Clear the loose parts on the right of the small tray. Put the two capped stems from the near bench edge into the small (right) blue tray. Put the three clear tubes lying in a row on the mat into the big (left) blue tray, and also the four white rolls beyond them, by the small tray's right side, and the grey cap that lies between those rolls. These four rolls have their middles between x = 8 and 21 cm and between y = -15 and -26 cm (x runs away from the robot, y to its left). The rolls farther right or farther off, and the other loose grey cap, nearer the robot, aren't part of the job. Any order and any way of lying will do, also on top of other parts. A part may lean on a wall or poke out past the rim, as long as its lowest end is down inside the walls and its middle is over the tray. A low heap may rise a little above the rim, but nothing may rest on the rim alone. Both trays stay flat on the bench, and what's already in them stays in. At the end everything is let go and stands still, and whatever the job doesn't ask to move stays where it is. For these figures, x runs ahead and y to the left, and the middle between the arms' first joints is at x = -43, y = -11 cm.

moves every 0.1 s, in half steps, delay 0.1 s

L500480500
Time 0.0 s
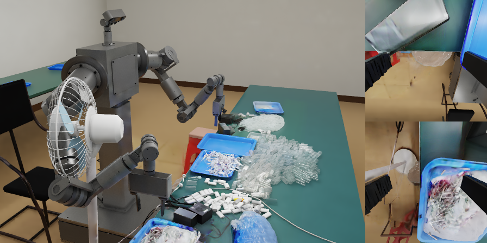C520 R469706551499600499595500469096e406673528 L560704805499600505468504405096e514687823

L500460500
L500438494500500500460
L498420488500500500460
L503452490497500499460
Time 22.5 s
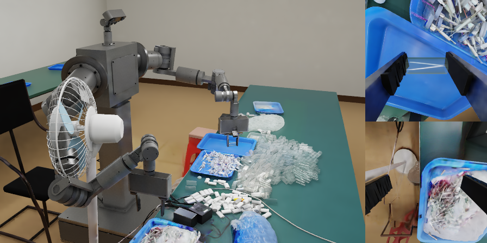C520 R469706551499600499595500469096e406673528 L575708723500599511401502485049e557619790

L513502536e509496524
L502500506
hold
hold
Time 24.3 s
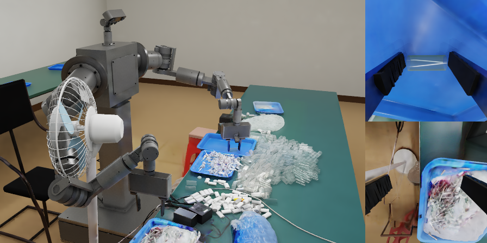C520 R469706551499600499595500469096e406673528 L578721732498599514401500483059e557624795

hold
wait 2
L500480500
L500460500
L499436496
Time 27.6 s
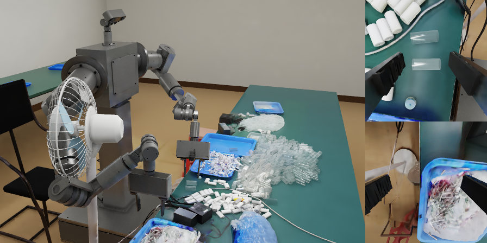C520 R469706551499600499595500469096e406673528 L512713634493588453401500516059e510647750

L498526501
L500528500
L498522501
L498516501e506494500
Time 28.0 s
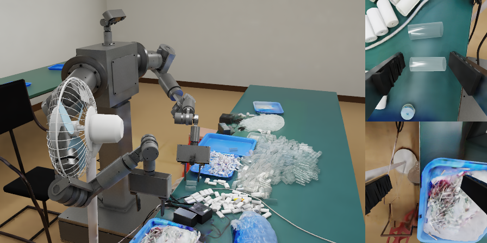C520 R469706551499600499595500469096e406673528 L513719634493588453401500515059e509649749

L500516500e508492499
L505512502
L501506502
L500504500500500500481
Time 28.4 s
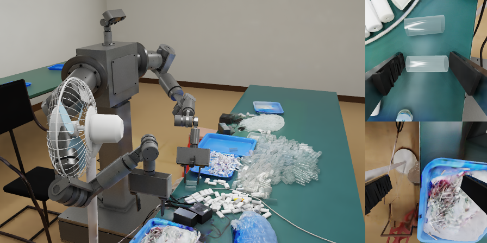C520 R469706551499600499595500469096e406673528 L512722634493588454401500515059e509648749

L500502500500500500481
L498500501500502500491
L498500501500502500492
L500500500500500500492
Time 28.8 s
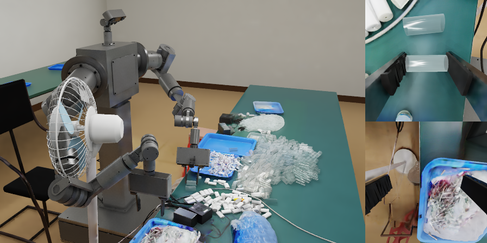C520 R469706551499600499595500469096e406673528 L512722634492588453401500516049e509648749

L500480500
L500460500
L505436502
L507418508
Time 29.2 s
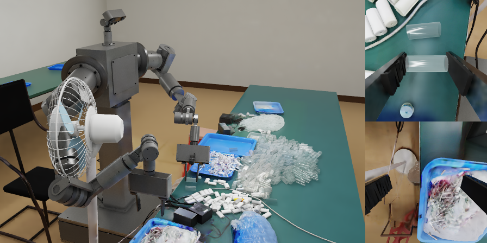C520 R469706551499600499595500469096e406673528 L512716634492588454401500516049e512646750

L519410523508500497490e553448504
L528404537514500497490e551432499
L521442518508500497490
L506486500
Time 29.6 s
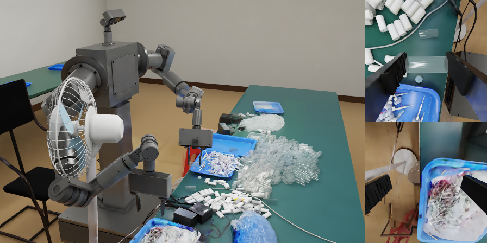C520 R469706551499600499595500469096e406673528 L516698640494591460401500515049e521637751

hold
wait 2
L515504512501502497490e512500509
L563512545508502493490e537496527
L622522590517500488490e567486550
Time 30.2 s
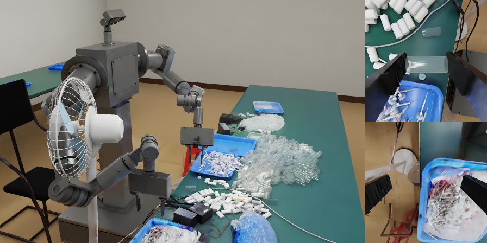C520 R469706551499600499595500469096e406673528 L520698643495592461401502516049e524635753

L663528634522500486490e592478577
L687528677529500485490e603472601
L691524710533498486490e602464616
L675518732535496492490e594460630
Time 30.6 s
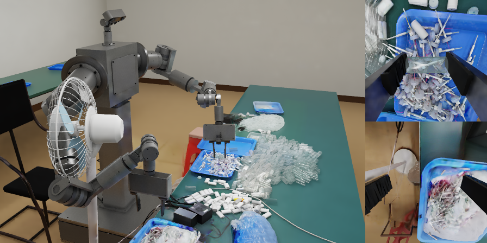C520 R469706551499600499595500469096e406673528 L556704676505598480402508518049e543631771

L648510744535496498490e578460633
L614506733533496503490e560464629
L580502703527494505490e541470613
L548500655519496506490e526478590
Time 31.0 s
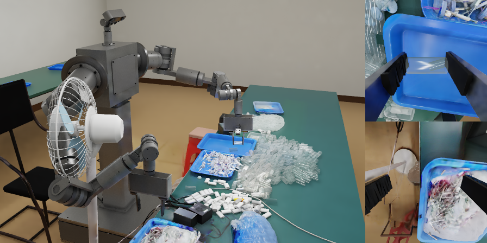C520 R469706551499600499595500469096e406673528 L584706727505600507402504517049e558623797

L524500591510498505490e513486555
L508498533e505496519
L502500506
hold
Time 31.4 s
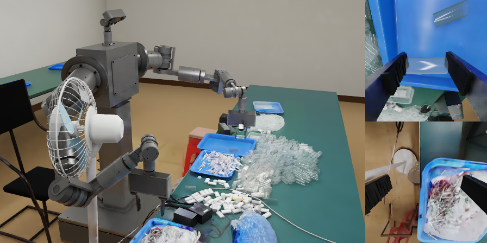C520 R469706551499600499595500469096e406673528 L589706744503599514401500516049e561620809

hold
hold
L498512501
L500524500
L500528500
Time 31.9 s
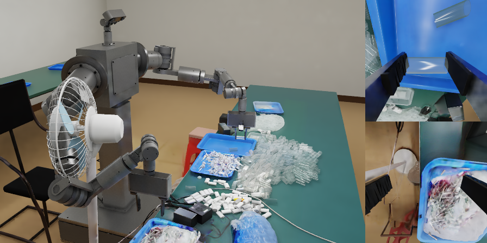C520 R469706551499600499595500469096e406673528 L589708744503599514401500516049e561621808

L498526501
L498526501
L500526500
L500528500
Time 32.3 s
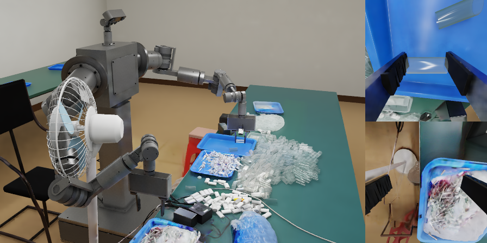C520 R469706551499600499595500469096e406673528 L589714744503599514401500516049e560624808

L500528500
L498520501
L498516501
L500516500
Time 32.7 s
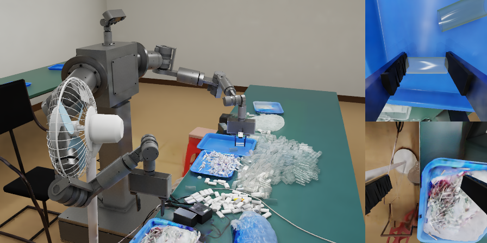C520 R469706551499600499595500469096e406673528 L589719744503599514401500516049e560626807

L500508500500500500514
L500502500500500500510
hold
hold
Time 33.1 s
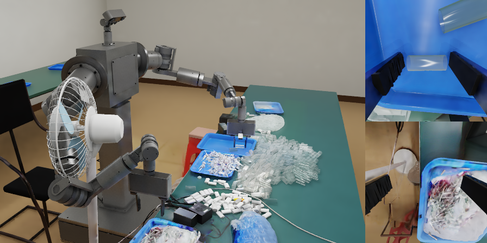C520 R469706551499600499595500469096e406673528 L589721744503599514401500516059e559627807

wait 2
L500480500
L500460500
L499436496
L495418491
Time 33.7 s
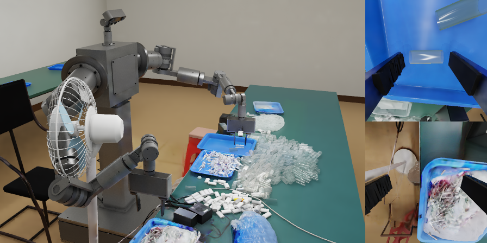C520 R469706551499600499595500469096e406673528 L589714744503599514401500516059e560624808

L486410473490498502500
L478406457480498503500
L469412443474498503500
L461422433471496502500
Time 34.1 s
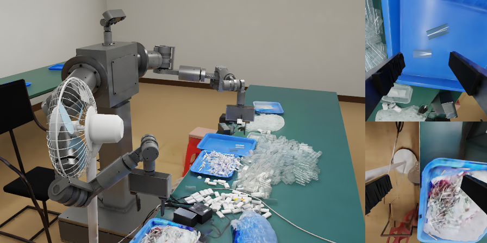C520 R469706551499600499595500469096e406673528 L584695737501600504401500515059e562616810

L478458463485498501500
L498490494
L500498500
hold
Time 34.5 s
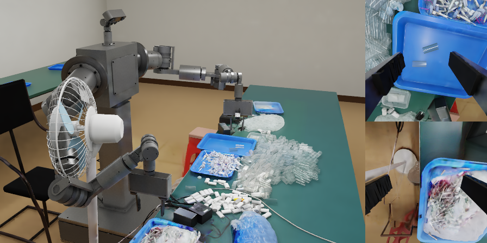C520 R469706551499600499595500469096e406673528 L580687730500600494401501514059e563615811

hold
L500506481497500499500e499506492
L496518429488500496500e491522463
L482534368478500493500e480542426
L459548317472500493500e463562397
L429558281466500495500e442580374
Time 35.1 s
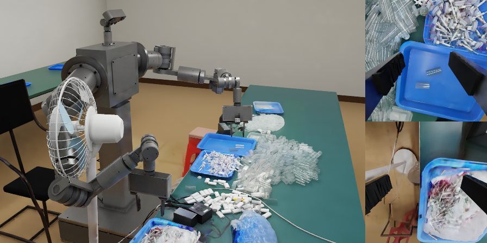C520 R469706551499600499595500469096e406673528 L578692708504598482401507513059e559621801

L395562262461500499500e418592368
L359562264459500504500e396596372
L331556280459500511500e377594383
L315546307462500514500e365584398
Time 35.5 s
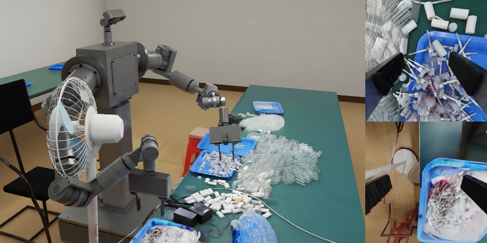C520 R469706551499600499595500469096e406673528 L555705656505588452401511509059e540640774

L316538343468500516500e366570417
L331526380474500516500e378552438
L364516419481500513500e404534458
L419510457490500508500e442518476
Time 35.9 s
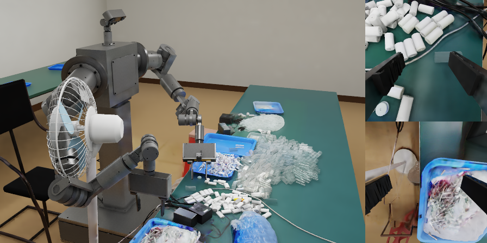C520 R469706551499600499595500469096e406673528 L518711624497574433400502507059e514654757

L467504486e478506491
L493500498
hold
hold
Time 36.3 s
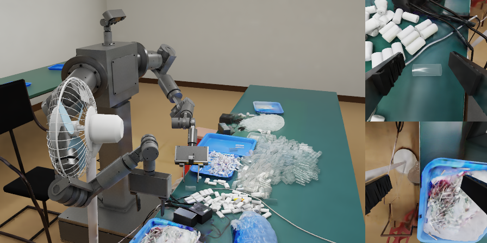C520 R469706551499600499595500469096e406673528 L511712621495572431400500507059e508656754

hold
L500512500
L500524500
L498528501
L498528501
L500520500
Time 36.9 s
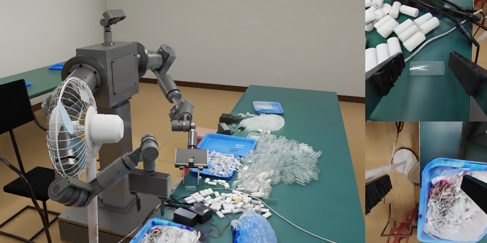C520 R469706551499600499595500469096e406673528 L511717621495572430400500507059e506657754

L500516500e508492497
L500516500e508492499
L503512503
L501508502
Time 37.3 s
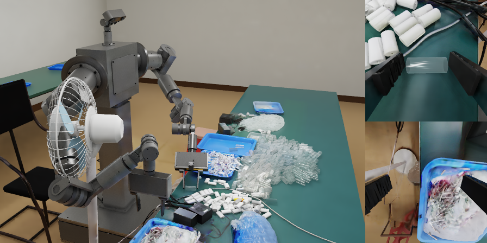C520 R469706551499600499595500469096e406673528 L511721621495572431400500507059e506656754

L500504500500500500481
L500500500500500500481
L500500500500500500491
L500500500500500500492
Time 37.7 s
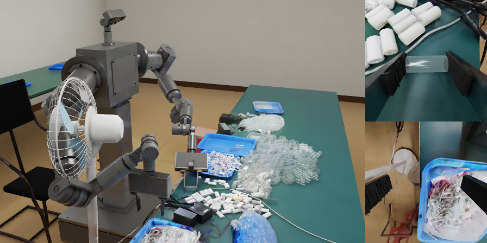C520 R469706551499600499595500469096e406673528 L511721621495572431400500507049e506657754

L500500500500500500492
L500480500
L500460500
L503436503
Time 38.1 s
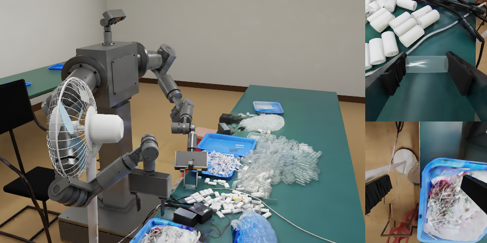C520 R469706551499600499595500469096e406673528 L511718621495572431400500507049e508656754

L507420508e551472511
L520410525506500498490e562460512
L531404540514500497490
L536412553515500499490
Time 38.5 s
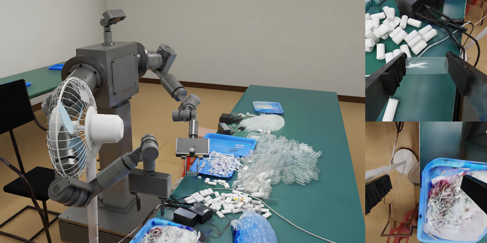C520 R469706551499600499595500469096e406673528 L513701625496575434400500507049e518650757

L542420563516500498490
L527454535508500499490
L507486502
hold
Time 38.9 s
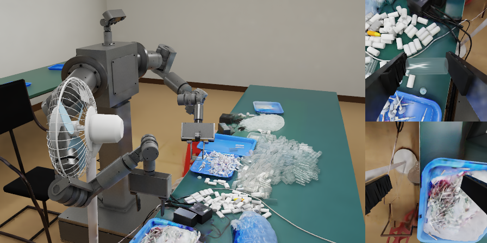C520 R469706551499600499595500469096e406673528 L519688635496580441400500507049e527642759

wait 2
L512504509501500497490e506500506
L548516534506500494490e528496524
L595528568511500490490e554488549
L631538604515500488490e573482573
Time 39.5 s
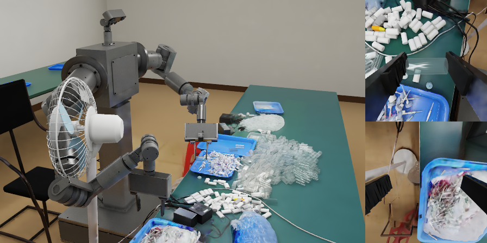C520 R469706551499600499595500469096e406673528 L527691640498582443400503507049e532641764

L659546638521500486490e584478597
L668548669525500487490e586470615
L667546697526498490490e582464634
L656544720528498494490e572460646
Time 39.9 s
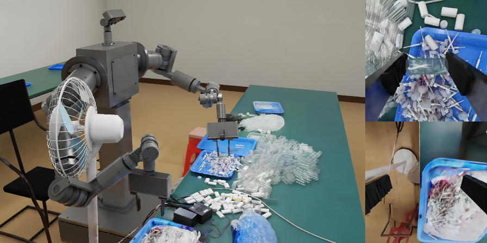C520 R469706551499600499595500469096e406673528 L560701673506591458401511510049e549636786

L633540733527496499490e557460652
L605532732524494502490e540462651
L576528721522494507490e524464642
L548522697519494510490e510470626
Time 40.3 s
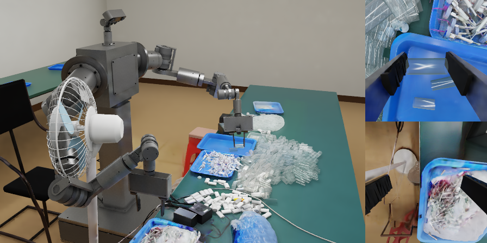C520 R469706551499600499595500469096e406673528 L585710723506597477401508510049e560628818

L527516663514496510490e500478606
L511512619507496508490e495484580
L506506568504496505490e496490548
L503502525e499496515
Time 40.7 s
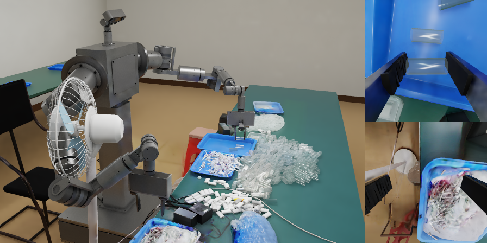C520 R469706551499600499595500469096e406673528 L590713755499599486400500507049e561623838

hold
hold
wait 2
L500512500
L500524500
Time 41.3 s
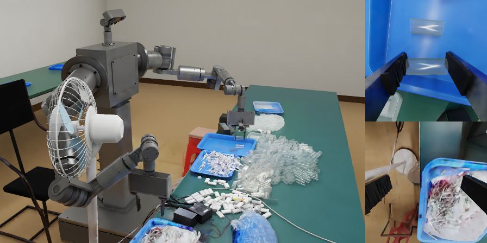C520 R469706551499600499595500469096e406673528 L590714756499599486400500507049e560623840

L500528500
L500524500
L498518501
L498516501
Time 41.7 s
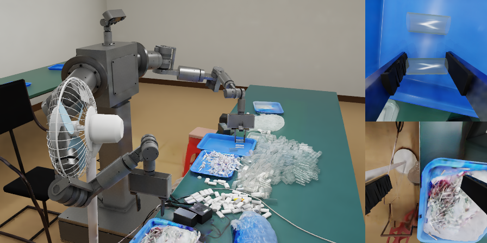C520 R469706551499600499595500469096e406673528 L590719756499599486400500506049e560625839

L500510500500500500514
L500502500500500500510
hold
hold
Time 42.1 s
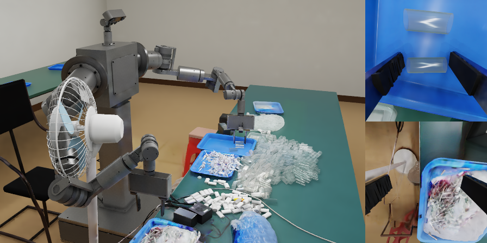C520 R469706551499600499595500469096e406673528 L590720756499599486400500506059e560626839

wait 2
L500480500
L500460500
L498438494500500500470
L497420491500500500470
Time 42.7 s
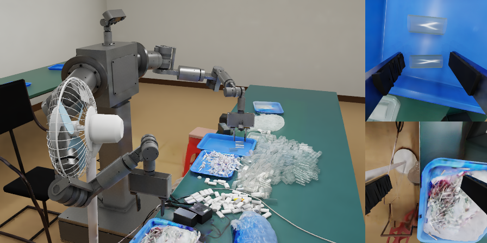C520 R469706551499600499595500469096e406673528 L590714756499599487400500507049e560623840

L490408472490502502491
L482404456482506502500
L490446474489504500500
L500488494
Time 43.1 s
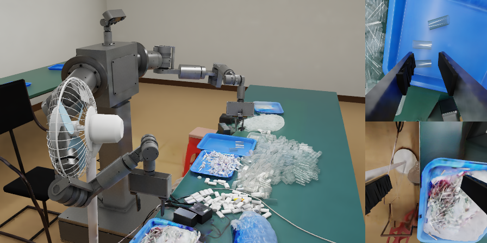C520 R469706551499600499595500469096e406673528 L587696750497598480400499509030e561617841

hold
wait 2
L498504482498500501500e501504491
L493512432489504500500e505512460
L478522370480510499500e504524424
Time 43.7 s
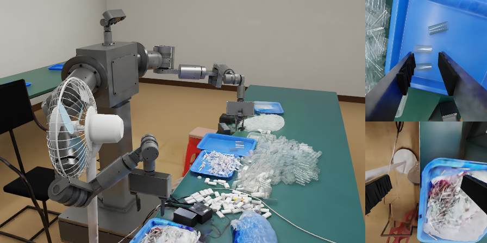C520 R469706551499600499595500469096e406673528 L587696746498597477400500510030e561618837

L457532316477512500500e500538387
L430538278471514502500e489552364
L398536258465516504500e471562355
L370532258462514507500e454568355
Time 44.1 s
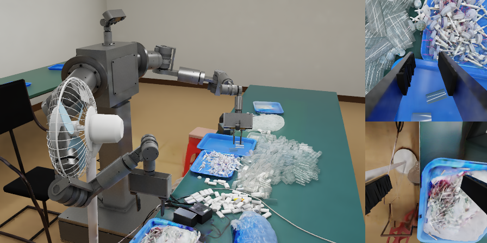C520 R469706551499600499595500469096e406673528 L576702702495590457402503518030e560627814

L349526272462512512500e440568362
L344516299466510512500e430564377
L356506337472508510500e429554398
L381502383478506510500e440540428
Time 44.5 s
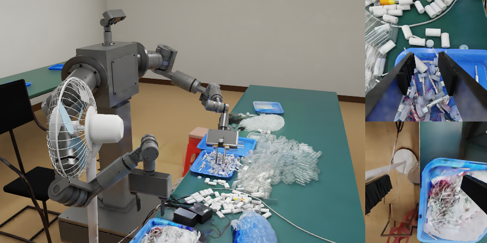C520 R469706551499600499595500469096e406673528 L545706655484573434403502525030e548640786

L428500437488502507500e462524460
L474500480e486510486
L495502498
hold
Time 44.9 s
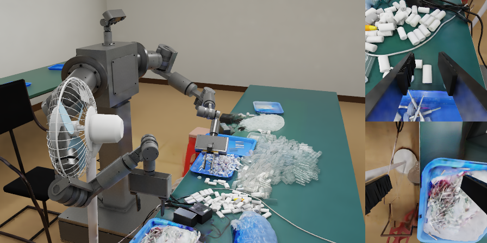C520 R469706551499600499595500469096e406673528 L533706643481567428404500526030e540646777

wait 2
L500512500
L499524498
L497528499
L498528501
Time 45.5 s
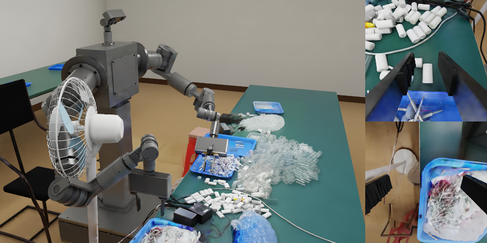C520 R469706551499600499595500469096e406673528 L533709642481567428404500526030e539647777

L498516501
L498516501
L500524500
L498528501
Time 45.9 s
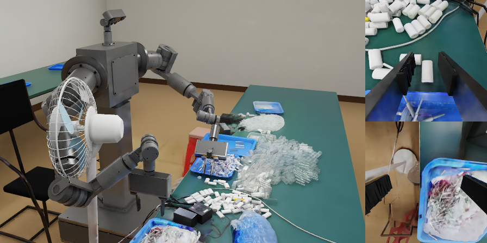C520 R469706551499600499595500469096e406673528 L532714642481567428404500526030e537649776

L498528501
L500528500
L500516500
L498510501
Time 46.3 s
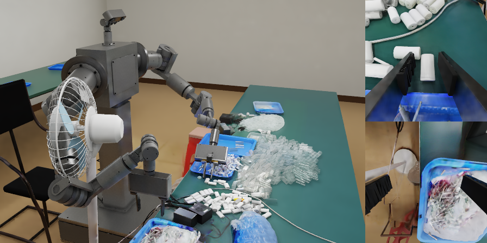C520 R469706551499600499595500469096e406673528 L532719642481567428404500526030e535651775

L500514500
L500512500
L498508501
L498504501500500500480
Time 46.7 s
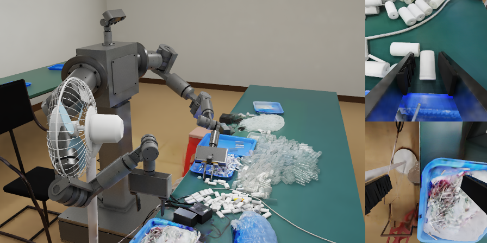C520 R469706551499600499595500469096e406673528 L532722642481567428404500526030e534652775

L500502500500500500480
L500500500500500500493
L500500500500500500493
L500500500500500500493
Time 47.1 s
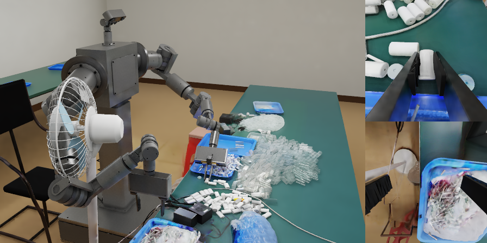C520 R469706551499600499595500469096e406673528 L532722642481567428404500526017e534652775

L500480500
L500460500
L506438504
L508420510
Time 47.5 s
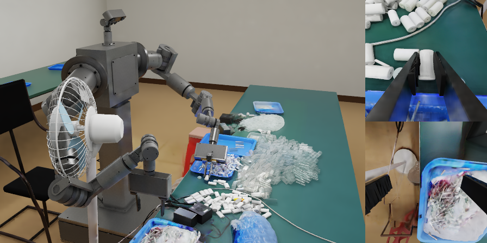C520 R469706551499600499595500469096e406673528 L532716643480567428404500526017e537649776

L521410524506500498490
L531406538514500497490
L542410551515500495490
L550418561517500494490
